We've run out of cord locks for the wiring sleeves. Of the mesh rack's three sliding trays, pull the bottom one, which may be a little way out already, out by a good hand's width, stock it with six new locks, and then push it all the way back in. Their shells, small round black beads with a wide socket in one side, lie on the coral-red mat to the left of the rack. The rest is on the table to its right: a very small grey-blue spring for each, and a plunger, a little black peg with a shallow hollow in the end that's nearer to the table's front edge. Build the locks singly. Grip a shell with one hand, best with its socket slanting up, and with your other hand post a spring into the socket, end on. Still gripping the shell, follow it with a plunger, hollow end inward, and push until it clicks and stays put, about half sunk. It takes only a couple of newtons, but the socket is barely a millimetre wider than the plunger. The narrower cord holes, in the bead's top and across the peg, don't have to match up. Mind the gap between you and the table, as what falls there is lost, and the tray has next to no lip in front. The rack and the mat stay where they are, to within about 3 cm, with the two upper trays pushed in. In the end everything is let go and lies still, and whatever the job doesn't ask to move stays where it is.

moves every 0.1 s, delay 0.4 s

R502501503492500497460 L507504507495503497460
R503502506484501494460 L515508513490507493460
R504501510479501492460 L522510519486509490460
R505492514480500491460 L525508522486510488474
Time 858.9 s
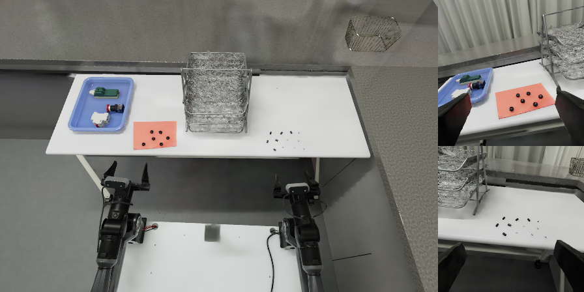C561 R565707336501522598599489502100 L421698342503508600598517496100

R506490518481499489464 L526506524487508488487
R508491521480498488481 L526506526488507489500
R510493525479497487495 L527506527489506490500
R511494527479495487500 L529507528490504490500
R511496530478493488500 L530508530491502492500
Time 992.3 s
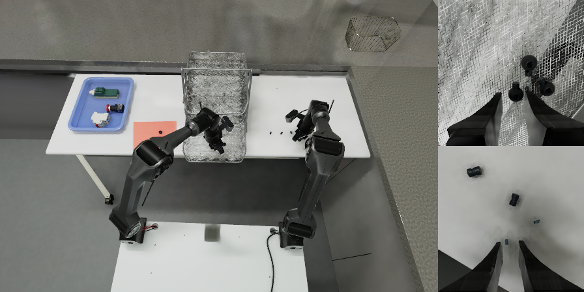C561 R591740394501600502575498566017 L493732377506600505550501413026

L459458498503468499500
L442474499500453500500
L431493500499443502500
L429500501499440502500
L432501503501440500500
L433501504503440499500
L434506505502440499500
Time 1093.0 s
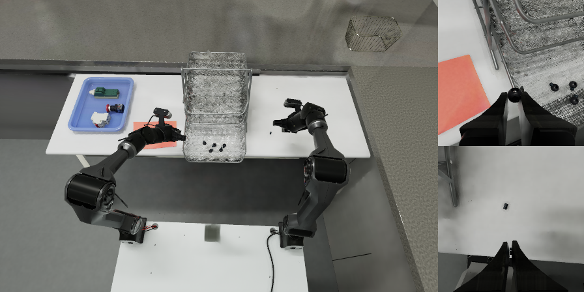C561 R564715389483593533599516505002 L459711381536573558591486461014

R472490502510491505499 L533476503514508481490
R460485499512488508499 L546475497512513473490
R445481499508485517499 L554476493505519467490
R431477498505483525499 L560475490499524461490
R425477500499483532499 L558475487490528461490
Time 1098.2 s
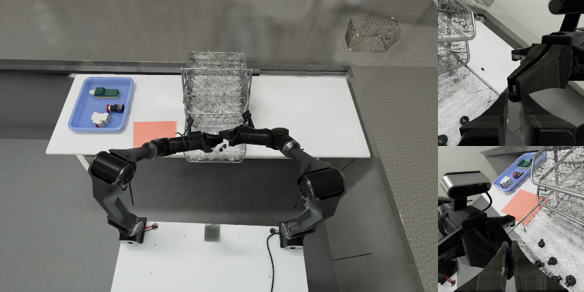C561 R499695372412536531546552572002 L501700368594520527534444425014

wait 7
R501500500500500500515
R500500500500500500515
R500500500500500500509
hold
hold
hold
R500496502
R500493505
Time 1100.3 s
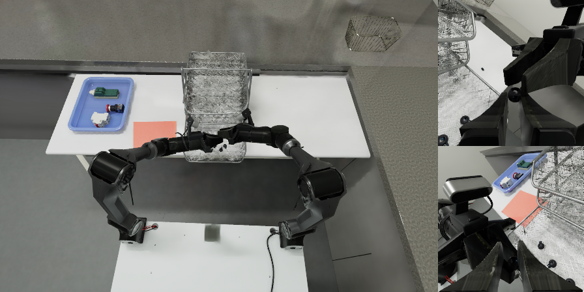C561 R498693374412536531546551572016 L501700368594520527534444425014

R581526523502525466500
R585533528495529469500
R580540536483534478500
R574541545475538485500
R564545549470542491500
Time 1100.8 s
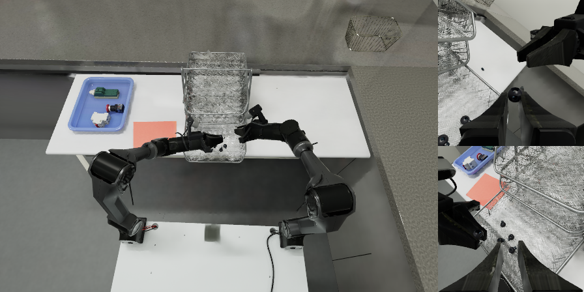C561 R518695376435562543570527566016 L501700368594520527534444425014

R557548548468543493500
R553547546472544491500
R551544545475545489500
R546538540482540486500
R542531535488535485500
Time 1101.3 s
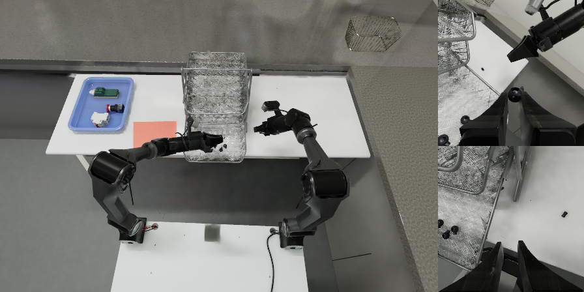C561 R544711386471590533595523520016 L501700368594520527534444425014

R532524527494525487500
R524519522498518488500
R515516516501509491500
R508515513503504493500
R504513511504501494500
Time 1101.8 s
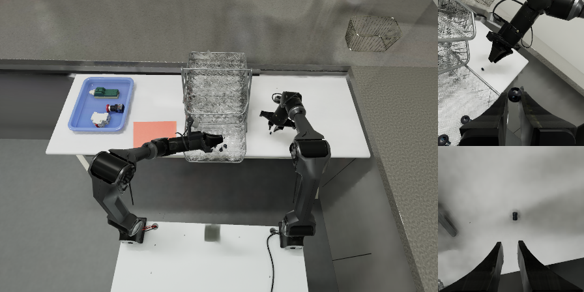C561 R559729399494600506591508460016 L501700368594520527534444425014

R503511512505499494500
R505507512506498494500
R507504512506498495500
R508500512507498495500
R510498511507499495500
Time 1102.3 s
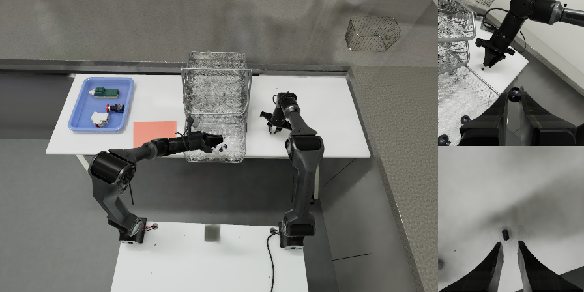C561 R560738401499600498585500448016 L501700368594520527534444425014

R510497511507499495500
R510497510506499495500
R510497510506498495500
R508497509505498496500
R505497506504499497500
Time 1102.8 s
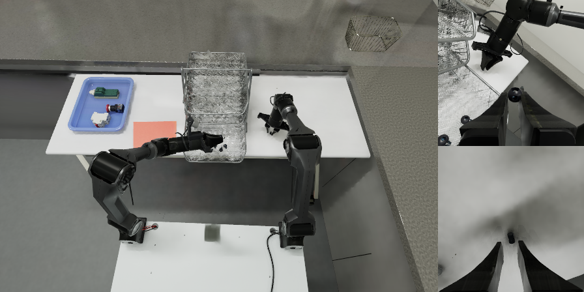C561 R559740402500600498586500448016 L501700368594520527534444425014

R503497503
R501497502
R500496501
R499497501
R499498501
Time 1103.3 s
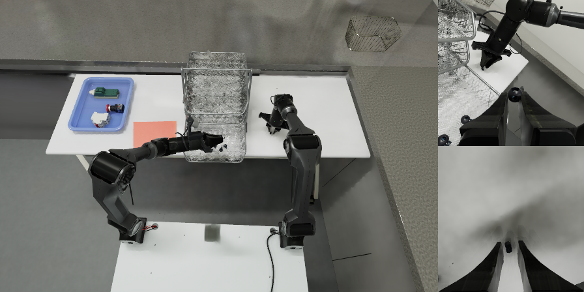C561 R561740404504600502586498449016 L501700368594520527534444425014

hold
hold
hold
hold
hold
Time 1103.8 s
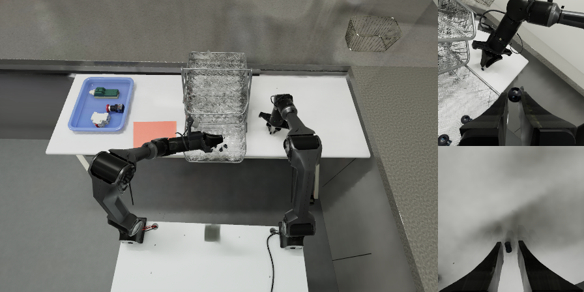C561 R561740404504600503586498449016 L501700368594520527534444425014

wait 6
R500502501500495500500
R499505501500491500500
R498507502500487500500
R498510502500486500500
R498512500499490500500
R497513499498495500500
R498514497498498501500
R499514497
R499512497
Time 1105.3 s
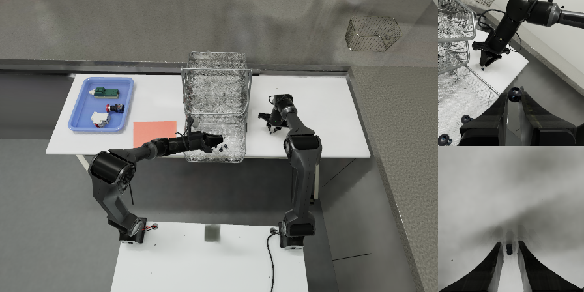C561 R561740405504600506592499462016 L501700368594520527534444425014

R499510497
R499510497
R499509497
R499509497
R499507497
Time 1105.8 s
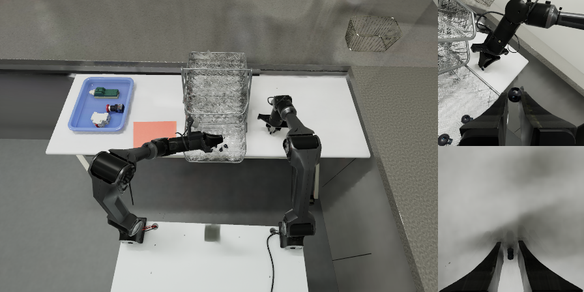C561 R561741405504600506593499463016 L501700368594520527534444425014

R499505498
R499502499
hold
hold
hold
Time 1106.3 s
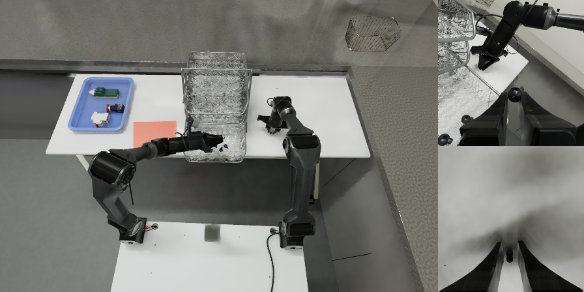C561 R560743405504600505593498464016 L501700368594520527534444425014

hold
hold
hold
R500500500500500500490
R500500500500500500490
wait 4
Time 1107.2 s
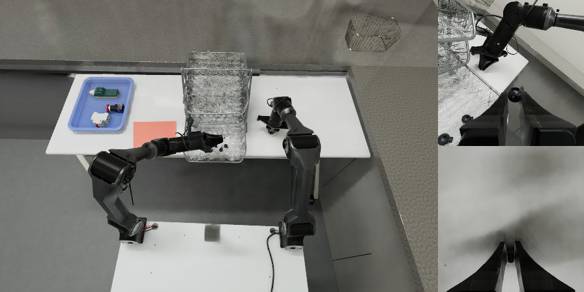C561 R560744405503600504593499463006 L501700368594520527534444425014

R496474494503494502506
R491447489505488505500
R480435479513477510500
R471434471520468514500
R466442466527463512500
R464446468532462510500
R464449472535466507500
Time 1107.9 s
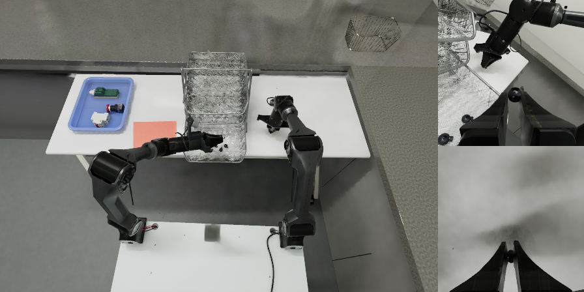C561 R558736403500600508596503472006 L501700368594520527534444425014

R464451475535470505500
R459455480531474505500
R455457483528476507500
R440460488517478515500
R428461492507478522500
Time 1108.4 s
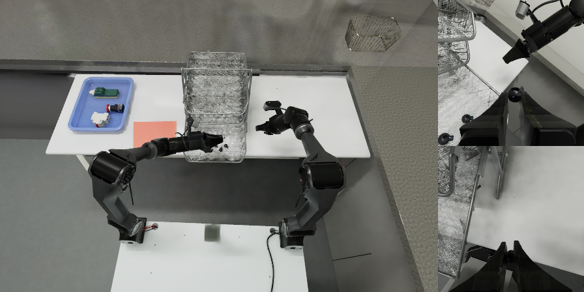C561 R546713386475590536595517526006 L501700368594520527534444425014

R419465496495478527500
R416468498487477530500
R423476499484478529500
R432479499484480527500
R455490495489487519500
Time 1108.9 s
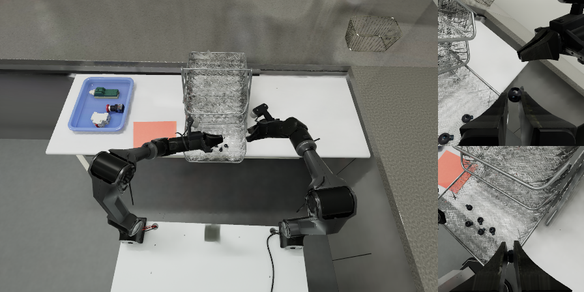C561 R524696378447572544576518562006 L501700368594520527534444425014

R474500490493493512500
R486505488496497508500
R490506489496499507500
R491500494497500507500
R491493498498500507500
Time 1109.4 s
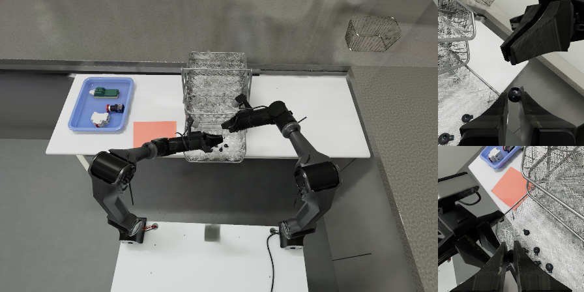C561 R501691378421559518550545574006 L501700368594520527534444425014

R491489499498500507500
R491489498498500507500
R491489498498500507500
R491489498498500507500
R492491498498500506500
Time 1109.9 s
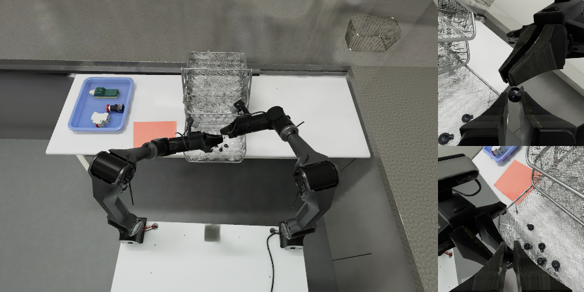C561 R500695375420559515549547574006 L501700368594520527534444425014

R495494498498500504500
R497497498
R498499498
hold
hold
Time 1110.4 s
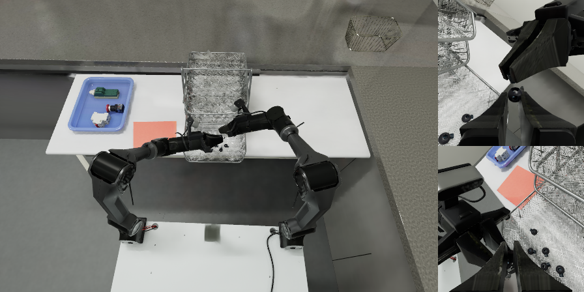C561 R499693376418555516547550573006 L501700368594520527534444425014

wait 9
R500502499
R500504497
R500505496
R501505496
R501504497
R501504497
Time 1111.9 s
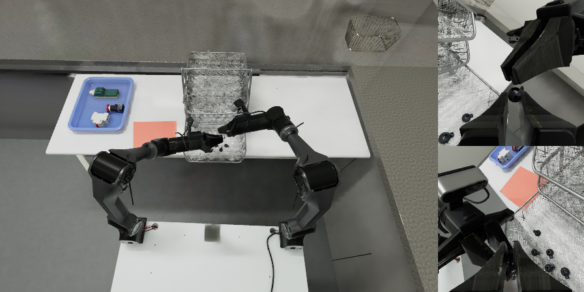C561 R498693375417554515546551572006 L501700368594520527534444425014

R501505497
R500505497
R499505498
R498505498
R498505499
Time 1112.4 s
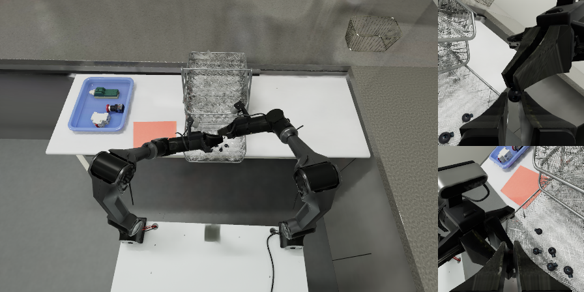C561 R498694374417553515547552572006 L501700368594521527534444425014

R498505499
R497505500
R496505500
R496505500
R496505500
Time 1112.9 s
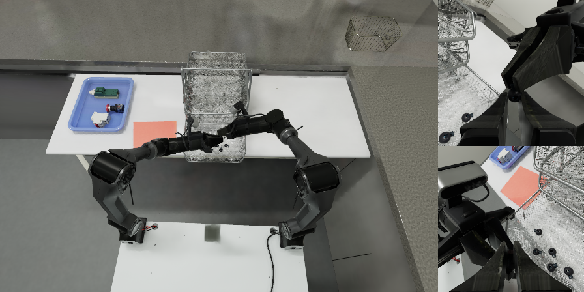C561 R498694374417553516547552572006 L501700368594521527534444425014

R496505499
R497505499
R497505499
R497504498
R498503498
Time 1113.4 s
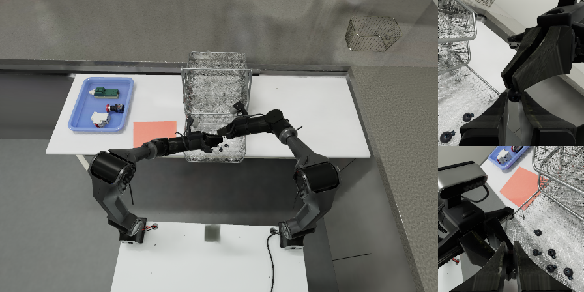C561 R497694374417553516547551572006 L501700368594521528534444425014

R498503498
R499502498
R499502498 L501499499
R499501497 L501498499
R499501498 L501498499
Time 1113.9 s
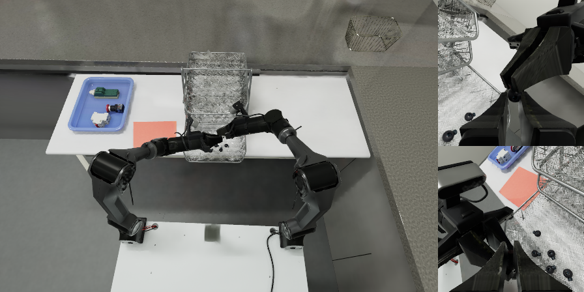C561 R497695375417554516547551572006 L501700369594521528535444425014

R499501498 L501498499
R499501498 L501499499
R499501498 L501499499
R500501498 L501498499
R500501498
R500501498
R499501498
R499501498
hold
R500501498
R500501498
R501501498500500501500 L501498499
R503501498500501502500
R504501498501502504500 L501498499
R504501498502504506500 L501498500
R505501498504506508500 L501497500
R505500498504507509500 L501498500
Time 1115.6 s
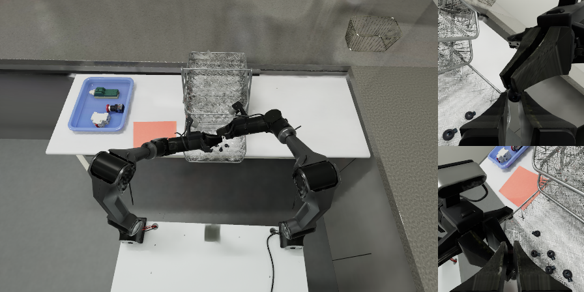C561 R497695374417554516547550573006 L501701368594521528535444425014

R505500498505508510500 L501497500
R505500498505507510500 L500497501
R505500497504506509500 L500498501
R505501497504506508500 L500498501
R505501497503505507500 L500498501
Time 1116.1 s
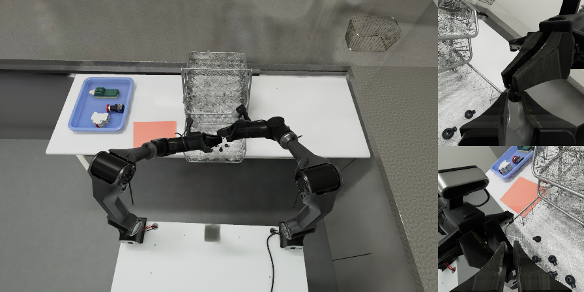C561 R497695374413544525546551573006 L501701368594522528535444425014

R505502497503504506500
R504502497502502503500
R503502497
R503503496
R503503496
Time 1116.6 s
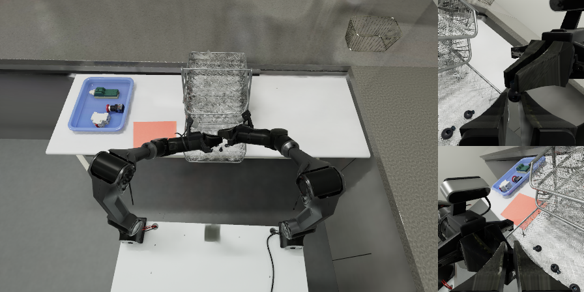C561 R498695374412533534547551572006 L501701368594521527535444425014

R503503496
R503503497
R503501498
R502501498
R502501498
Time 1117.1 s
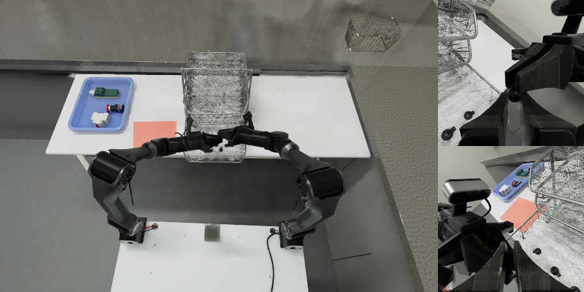C561 R498695374412530536547551572006 L501700368594521528535444425014

R502502499
R501502499
R501502499
hold
hold
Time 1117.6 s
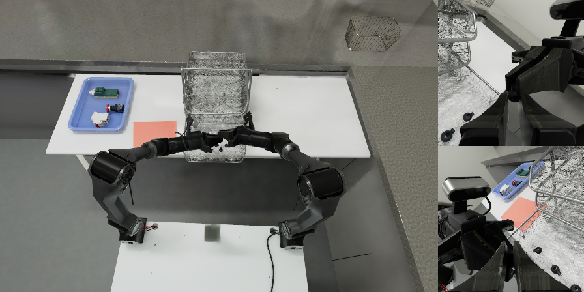C561 R499695373412530536546551572006 L501700368594520528534444425014

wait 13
R500498501
R500498502
R500497503500500500514
R500496503499500500511
R499494504499501501505
R498491505
R498487508
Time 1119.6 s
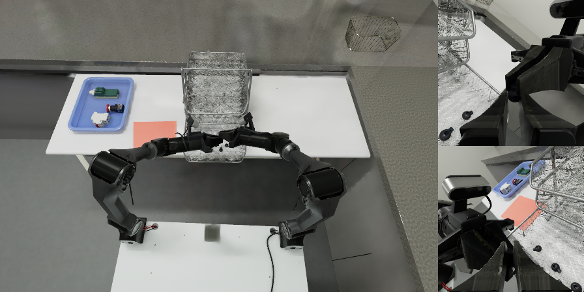C561 R499696373412531535546551572009 L501700368594521527534444425014

R497482511
R497477515
R497473518501501503500
R520482517503506491500 L493510499507492512490
R542493516504510479500 L486518501513484524490
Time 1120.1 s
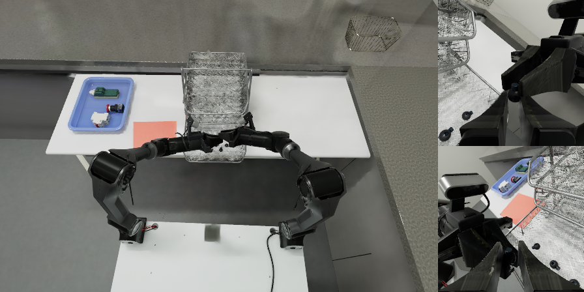C561 R499696373412533534547552572017 L501700368594520527534444425014

R561500517506516471500 L480526502516480535490
R570503521508520468500 L476530502515481540490
R570501517510524471500 L473535501509484544490
R571501514513528474500 L471537500504487547490
R567500506517533483524 L471534501498490545490
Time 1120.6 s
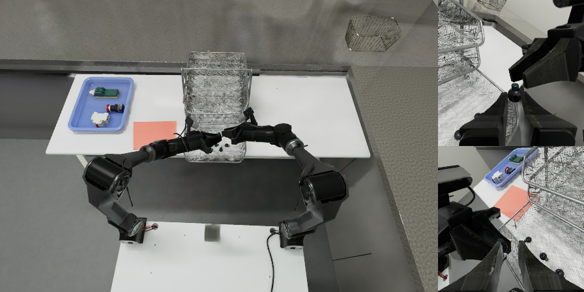C561 R508696375422551536558540570017 L498700370585530543552462424014

R546494509516526491524 L479525500496496534490
R543491506519528496511 L478525498491498535490
R542489498523531500500 L477529495483502537490
R545489489528535502500 L474534495476503540490
R545487484529535504500 L472536493469506537490
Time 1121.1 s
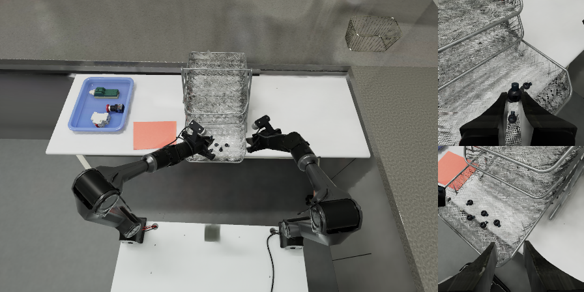C561 R530703371452569554582512557034 L490709372553560560575500434014

R546485482528534504500 L470536492465507532490
R542483486523529503500 L469537492465508525490
R540483490518524501500 L470538490467508520490
R533483496514518499500 L475541489476507515490
R527483500511514497500 L479542488484505512490
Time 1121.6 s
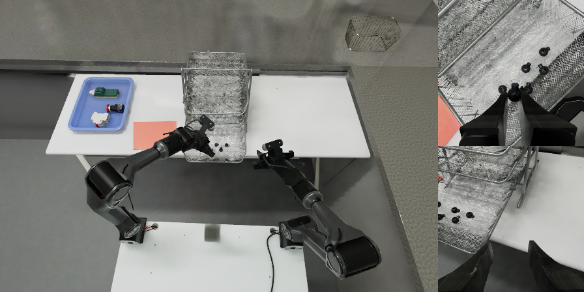C561 R542707359474554580596502529040 L484715372524588541572512432014

R520483505509511496500 L482534488490504510490
R517484507508509496500 L484526488493503509490
R514484509508508496500 L484518487494503508490
R513484510507507496500 L483514487494502508490
R512483511507507496500 L483512487494502508490
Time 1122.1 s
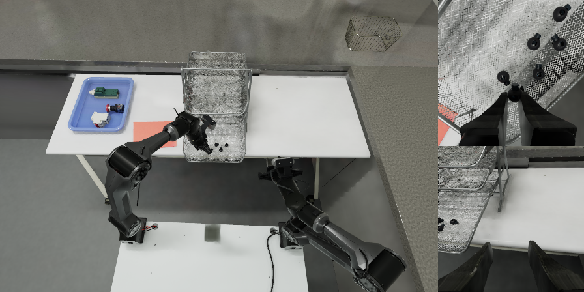C561 R550707351489542590599504511040 L480727373513598512566501425014

R511483510507506496500 L483512487494502509490
R510483510507506496500 L483511487494502509490
R510483510507506495500 L483511487493502509490
R510484510507506496500 L485510488494502508490
R507486508506504497500 L488507491496502506490
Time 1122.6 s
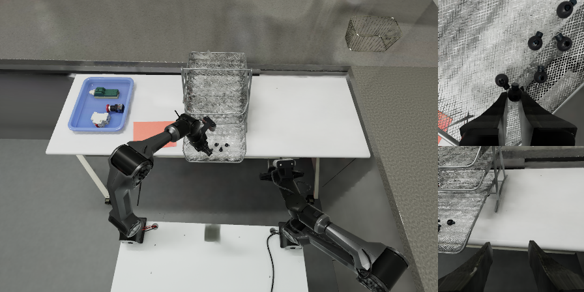C561 R551707351490541591600504509040 L480729373513598512566500425014

R505491505504502498500 L493504495498501504490
R502497503 L496501497
R502500501 L499500499
hold
hold
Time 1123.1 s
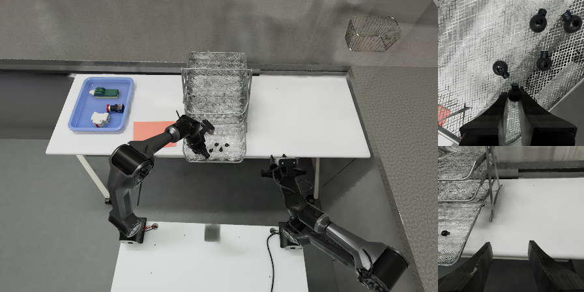C561 R553702353495535594600502505040 L476732370507600507564501424014

hold
hold
hold
hold
hold
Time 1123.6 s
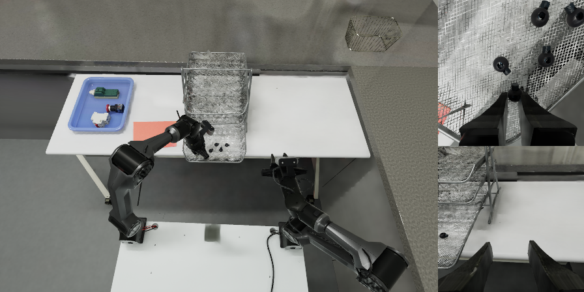C561 R553702353496534594600501504040 L476732370506600506564501423014

L500499501500500499514
L500500500500500499514
L501500500500500500510
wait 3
L500478493506497499500
L501456486512494499500
L502457478521491494500
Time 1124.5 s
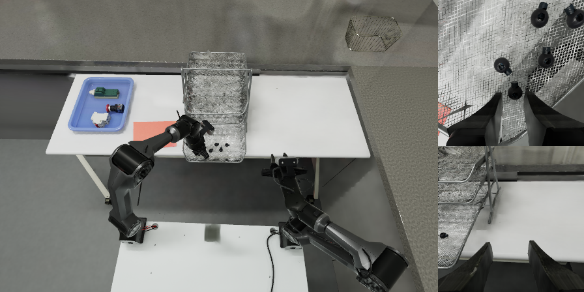C561 R553702353496534594600501504040 L476732370506600506564501423026

L503471472526489489500
L505488472526489480500
L508493475524490472500
L512496479518490462480
L515498481513490455480
L519502486512492457491
